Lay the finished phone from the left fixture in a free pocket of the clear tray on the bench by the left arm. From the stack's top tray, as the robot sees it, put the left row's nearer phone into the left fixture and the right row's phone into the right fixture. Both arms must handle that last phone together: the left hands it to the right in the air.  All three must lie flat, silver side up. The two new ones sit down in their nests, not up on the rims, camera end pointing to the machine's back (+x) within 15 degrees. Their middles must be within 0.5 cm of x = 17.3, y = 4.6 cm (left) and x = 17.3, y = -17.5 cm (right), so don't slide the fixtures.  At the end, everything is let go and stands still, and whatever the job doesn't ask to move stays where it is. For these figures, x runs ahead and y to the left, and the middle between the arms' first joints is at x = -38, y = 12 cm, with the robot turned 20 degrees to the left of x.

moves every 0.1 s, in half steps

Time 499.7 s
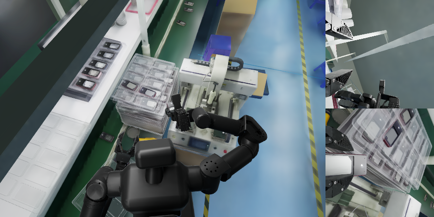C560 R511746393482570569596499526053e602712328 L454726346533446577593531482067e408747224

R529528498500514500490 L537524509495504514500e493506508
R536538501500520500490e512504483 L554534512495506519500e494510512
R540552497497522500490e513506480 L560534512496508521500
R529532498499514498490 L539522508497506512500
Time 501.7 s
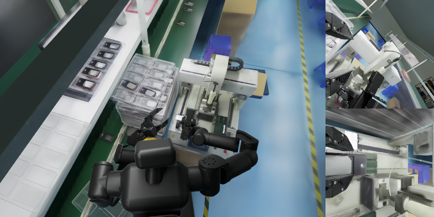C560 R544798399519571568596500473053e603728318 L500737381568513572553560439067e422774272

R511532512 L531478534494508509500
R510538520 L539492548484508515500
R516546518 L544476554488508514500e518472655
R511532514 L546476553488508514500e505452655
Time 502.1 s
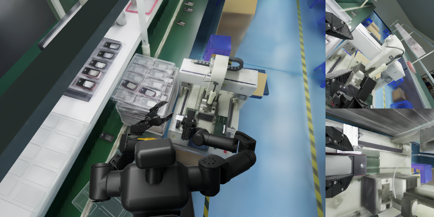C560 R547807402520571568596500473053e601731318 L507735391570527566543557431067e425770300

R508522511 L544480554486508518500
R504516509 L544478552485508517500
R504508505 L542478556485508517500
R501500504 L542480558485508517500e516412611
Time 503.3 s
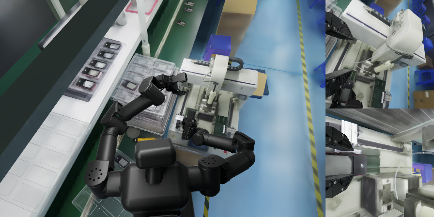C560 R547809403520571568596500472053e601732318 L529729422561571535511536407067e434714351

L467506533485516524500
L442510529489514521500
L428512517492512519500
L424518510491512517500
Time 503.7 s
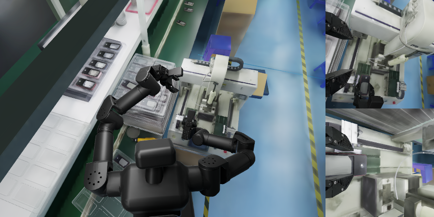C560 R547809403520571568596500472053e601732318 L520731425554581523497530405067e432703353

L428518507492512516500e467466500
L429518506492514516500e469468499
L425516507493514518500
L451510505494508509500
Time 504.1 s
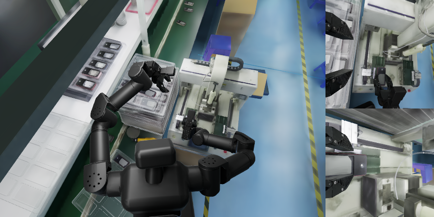C560 R547809403520571568596500472053e601732318 L504735426545588513483523404067e426698353

L451512505494506509500
L440516503491512514500
L425518507492512516500
L449510506496508511500
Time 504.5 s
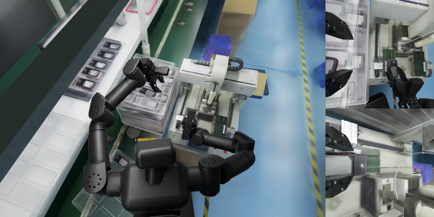C560 R548809403520571568596500472053e601732318 L494738427538592506475516405067e424696352

L451510505496508511500
L441514502493512513500e502478499
L434516505491512514500e504478499
L445510507495506514500
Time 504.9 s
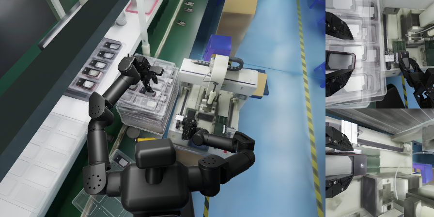C560 R548809403520571568596500472053e601732318 L481741428529596498466509407067e424693352

L462508503496506508500
L466508501496508508500
L464508502496506508500
L473506501496506505500
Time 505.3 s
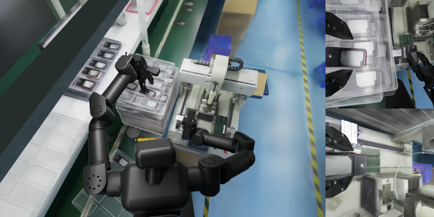C560 R548809403520571568596500472053e601732318 L474742428524597494460504408067e426692352

L478506501496504505500
L484504499e510488500
L489504498498502504500e507486500
L481502502499504506500
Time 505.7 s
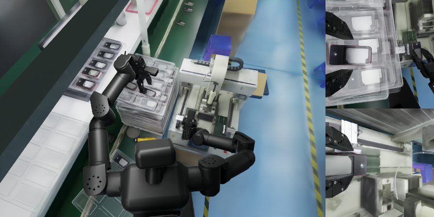C560 R548809403520571568596500472053e601732318 L470743428521597492458502409067e427691352

L486502501
L487502500498502504500
L489502498
L497502500
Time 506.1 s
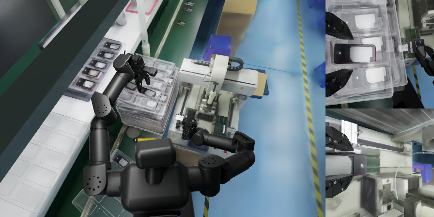C560 R548809403520571568596500472053e601732318 L468744429519598492457500410067e429691352

hold
hold
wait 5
R501504502 L502506499
R501506504 L504512499
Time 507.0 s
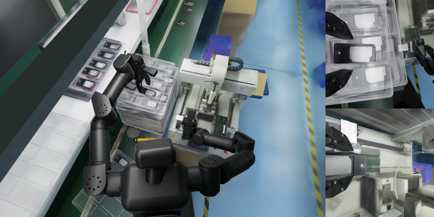C560 R548809404520571568596500472053e600732318 L468744428519598491457500410067e429691352

R500512507 L506524498502500499500
R496516508502500499490 L506530498
R496512505 L503520498
R496514501 L504516499
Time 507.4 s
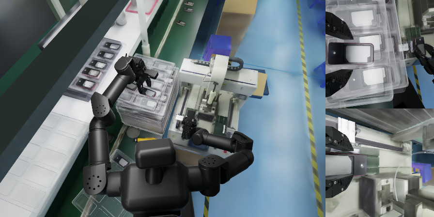C560 R548811406521570568596499472053e599733319 L469749428519598492457501410067e427693353

R498514501 L504516502
R497514500 L504520499500502497500
R497514500 L503518500
R497510500 L502510499e496492498
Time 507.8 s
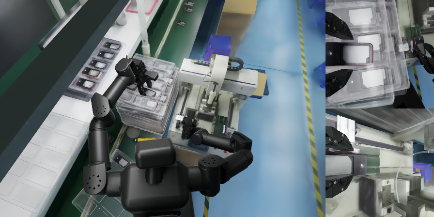C560 R548813406521570568596499472053e599734319 L470752428520598492456501410067e426694353

R496510498 L503508500e497490500
R496512498 L492510503
R496512498 L498508501
R498508497 L502506499
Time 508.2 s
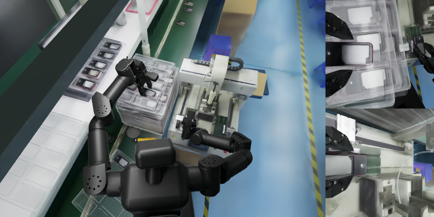C560 R548815407521570568596499472053e598735319 L470754428520598492456501410067e426694353

R496506495 L500506500
R496506495 L500504500
R495506496
R496504498
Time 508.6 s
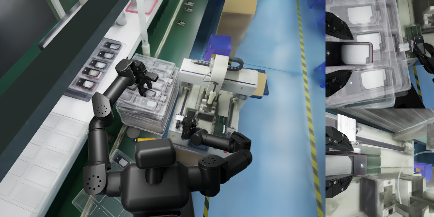C560 R548815406521570568596499472053e598735319 L470754428520598492456501410067e426694353

R498504497
R499502498
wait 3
R499502498500500500515 L500500500500500500473
R499502498500500500515 L500500500500500500473
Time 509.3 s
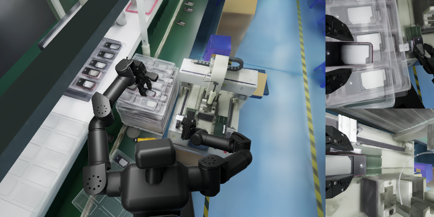C560 R548815406520570568596499472054e598735319 L470754428520598492456502410061e426694353

R500500500500500500512 L500500500500500500480
R502500499500500500505 L500500500500500500487
L500500500500500500487
L500500500500500500487
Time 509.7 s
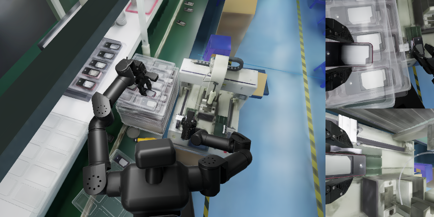C560 R548815406520570568596499472066e598735319 L470754428520598492456502410054e426694353

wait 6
R498492497 L500494500
R497484492 L500486500
R494464482500496500500 L500466497
R492446476500494500500 L502450499
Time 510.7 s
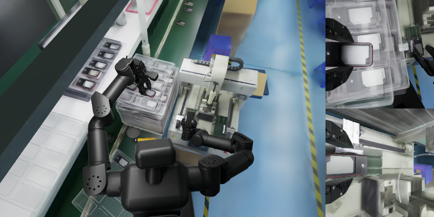C560 R547811403519570568597499474066e600732318 L470751427520598492456501410054e425692352

R485426471502486499500 L513442490500502497490
R480414467502478499500 L524444482499506496490
R484416469500476500500 L537460469496512495490
R486424475501476502500 L546474465495512494490
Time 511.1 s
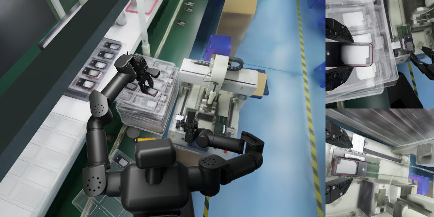C560 R543796395508571570599499489066e608723313 L475742423522597489452501412054e425688352

R487434480503478500500 L545482466495512494490
R487438480502478499500 L547486462497514492490
R487436480502478499500 L554492456496516491490
R488432481503478500500 L559494452493516490490
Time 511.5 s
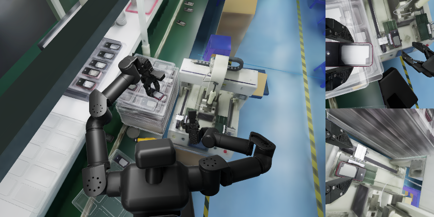C560 R540784390496571570600499506066e613713307 L485740414526595482444500417054e424688352

R494456489503486500500 L537498472495510494490e506488498
R496456491503488500500 L538498471496510495490e507488500
R487448480502480499500 L542496466498512497490
R488434481503478498500 L561496451496518491490
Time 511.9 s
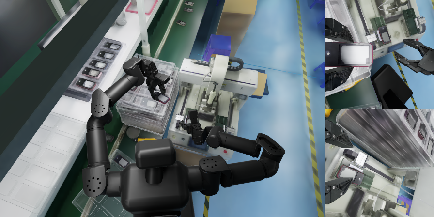C560 R537775386487571569598499519066e616706302 L494740407529593477437500422054e426687352

R494454489503486500500 L540496470497512492490
R493452490503486500500 L538500471496510495490
R490446480502480499500 L551502461495510494490
R488432481504478499500 L562504450494514492490
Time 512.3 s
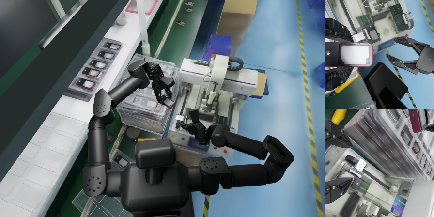C560 R535767382479571567595500530066e618700296 L502740401530591472432500427054e428688352

R496456491504488499500 L535502471496508495490
R494452495504486499500 L530504477499506496490
R485440484500476500500 L538508471499506496490
R488430491503478498500 L540510467498506497490e513494500
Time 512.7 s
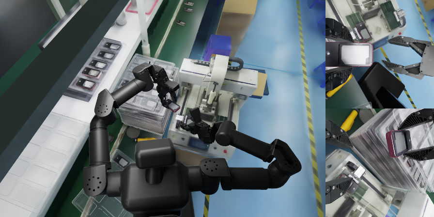C560 R532756377468571563589500545066e618695290 L510742394532589468428501431054e429689352

R487428500504480499500 L530508477e510492500
R484430502503478500500e499482498 L514508489
R490434507504480499500e500484503 L513506490
R496462505502490499500 L510504493
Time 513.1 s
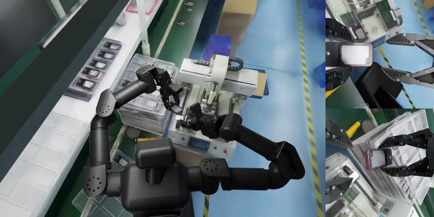C560 R529745376460571558582500557066e618692290 L514744391532589468427501431054e430689352

R492470506502492499500 L505500496
R489468506500488500500
R489464508501490502500
R493470508503494500500
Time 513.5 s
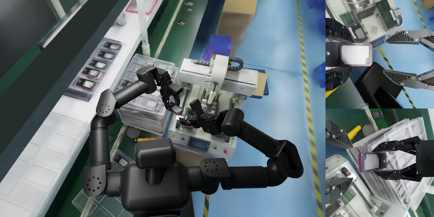C560 R527740377456571555578500563066e618693293 L514744391532589468427501431054e431689352

R494478505503494500500
R495482504501494502500
R496482505501494502500
R495482506
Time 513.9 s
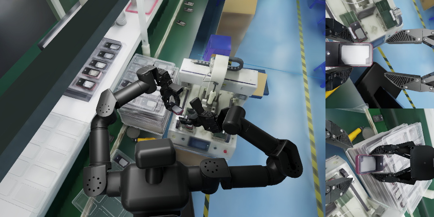C560 R526737377453571553575500566066e618693294 L514744391532589468427501431054e431689352

R494480505502496499500
R495484504
R499488506
R500494503
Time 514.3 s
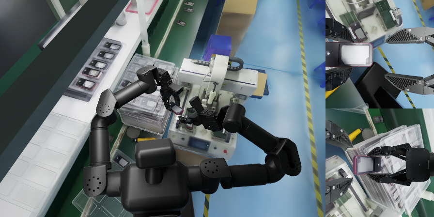C560 R526735378453571553574500567066e617694296 L514744391532589468427501431054e431689352

R500496503
R500496503
R501496502
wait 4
R498504504
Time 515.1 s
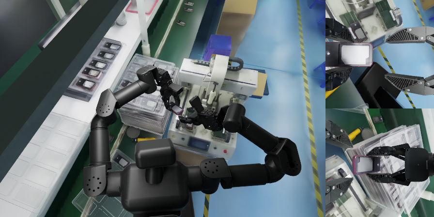C560 R526734378453571553574499567066e617694297 L514744391532589468427501431054e431689352

R495508506
R486514511
R481518515
R481518515
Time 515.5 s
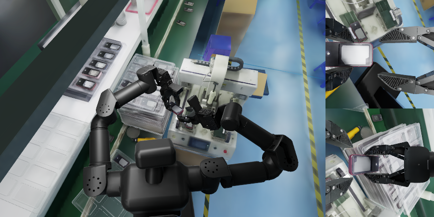C560 R523736380453570553574499567066e617696300 L514744391532589468427501431054e431689352

R484516515
R487514513
R489512508
R490508507500500503500
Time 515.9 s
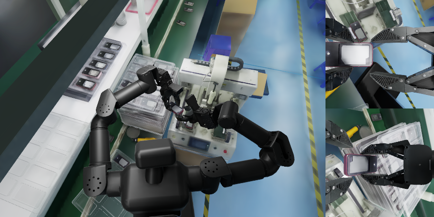C560 R521738383453570553574499567066e616698304 L514744391532589468427501431054e431689352

R489508508
R489508508
R490506507
R494506505
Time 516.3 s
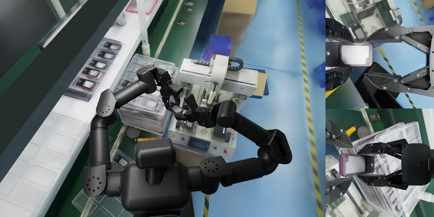C560 R519739385452570553574500567066e615699307 L514744391532589468427501431054e431689352

R497506502500500500473
R497504500499500498473
R498504497499500498480
R499502498500500500487
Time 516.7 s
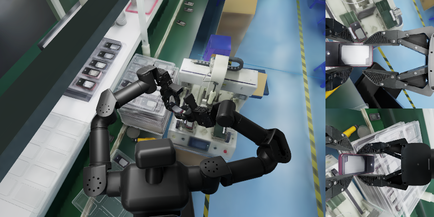C560 R519739385453570553574500567054e614699307 L514744391532589468427501431054e431689352

R499502498500500500487
R499504498500500500487
hold
hold
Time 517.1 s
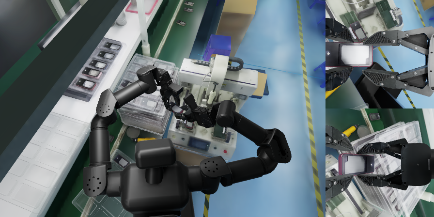C560 R519739385453570554575500567054e615699307 L514744391532589468427501431054e431689352

hold
hold
L502500499500500500523
L502500499500500500523
L500500500500500500518
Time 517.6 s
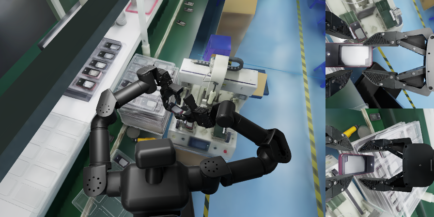C560 R519740385453570553574500567054e615699307 L514744391532589468427501431069e431689352

R500496503 L500502500500500500507
hold
R500496503
R501496502
hold
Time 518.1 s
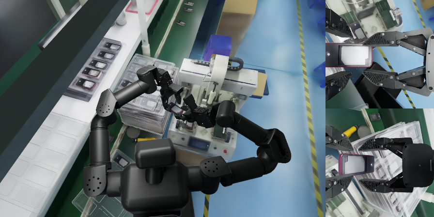C560 R519740385453570553574500567054e615699307 L514744391532589468427501431075e431688352

R503504498 L497494502
R507512492 L496488505
R518528484500502500490 L490476510
R529540478500506500490 L488466511
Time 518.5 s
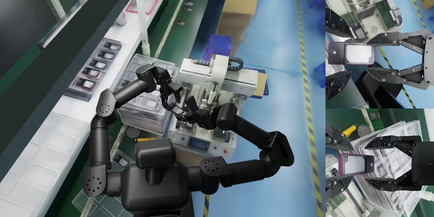C560 R521742384453569555575499566054e616698302 L513741392532589467427501431075e431688352

R543552477500512500490 L490464513
R550558477500516500490 L490466513
R543552477500514500490 L493474510
R543550480500518500490 L495482506
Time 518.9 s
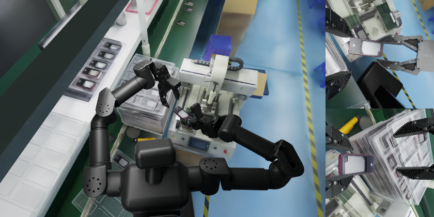C560 R529750381458567561581498559054e618692289 L511736394532589468427501431075e432686352

R551552484503522500490 L497488502
R553556484501522502490 L497488502
R554558482501524502490 L498492504
R555558483501524502490 L500496503
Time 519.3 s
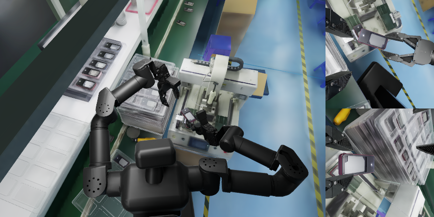C560 R540758381468564570590496544054e618688281 L511734394532589468427501431075e432685352

R551558478500522503490 L500498500e502486496
R554556482501524502490 Le502484496
R554556482501526502490 L495500504
R552556483501524502490 L497500502
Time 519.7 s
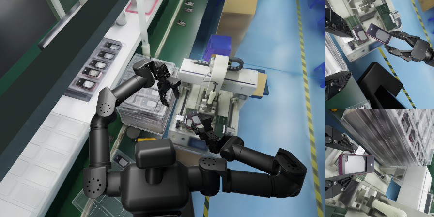C560 R553769379482560578597496526054e618687278 L511734394532589468427501431075e432683351

R553558484502524503490e501506514
R553558484502524503490e503514520
R553562480500522503490
R552558483501524502490
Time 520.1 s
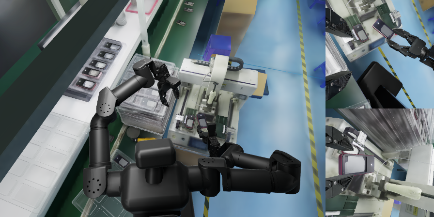C560 R564778377495556582600497508054e618690281 L511734394532589467427501431075e432683351

R553556484503524500490
R549554485502522503490
R552554486502524503490
R552554486504524502490
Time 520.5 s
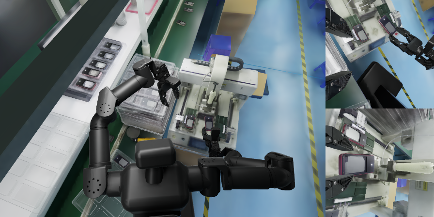C560 R576787376509553584599498490054e619698285 L511734394532589468427501431075e432683351

R549554485503522500490
R550556490503520500490
R549556495504518502490
R538548494501512502490
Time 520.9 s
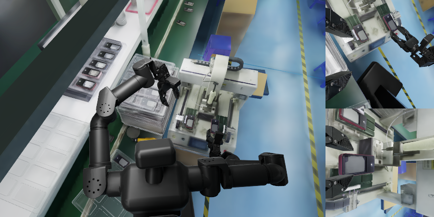C560 R586797375521550584597500476054e618707290 L511734394532589468427501431075e432683351

R530544500500508500490 Le503490498
R529542505 Le503488498
R525538506500502500490
R517524502
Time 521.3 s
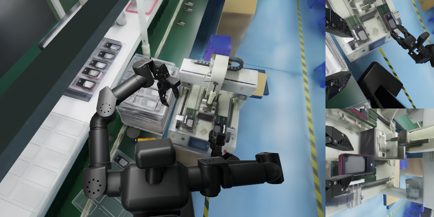C560 R592804376524550583596500473054e617711292 L510734394532589468427501431075e432682351

R510520503
R509520506
R510520503
R507516502
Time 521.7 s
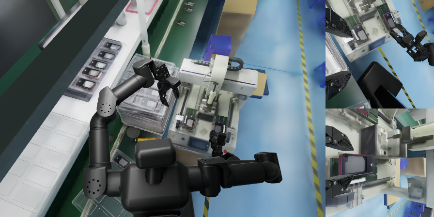C560 R594808378524550583596500473054e617714293 L511734394532589468427501431075e433682351

R506516501
R503512500
R504512499
R506512501
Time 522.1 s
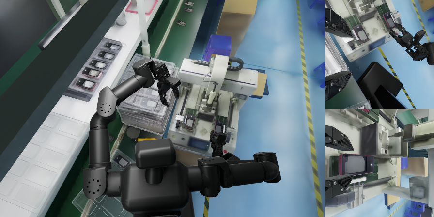C560 R595810378524550583596500473054e616715294 L511734394532589468427501431075e433682351

R506512501
R502508499
R499504498
R498504497
